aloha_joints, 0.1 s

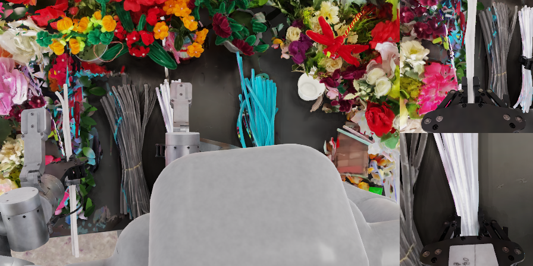R joints 14 0 -67 -67 83 16 -64, 273 70 18, 25 5 -97, -8 -99 -7, 21. L joints 47 30 -5 -130 -48 49 18, 238 267 179, 48 -10 -87, 1 -99 12, 7. Camera 34 44 1329, 20 -2 -98, -10 -100 0
[0.825, 0.531, -0.091, -2.263, -0.840, 0.848, 0.322, 0.11, 0.237, -0.008, -1.166, -1.176, 1.445, 0.282, -1.119, 0.31]

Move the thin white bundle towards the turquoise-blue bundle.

[0.825, 0.531, -0.091, -2.263, -0.840, 0.848, 0.322, 0.00, 0.238, -0.004, -1.167, -1.178, 1.447, 0.283, -1.120, 0.00]
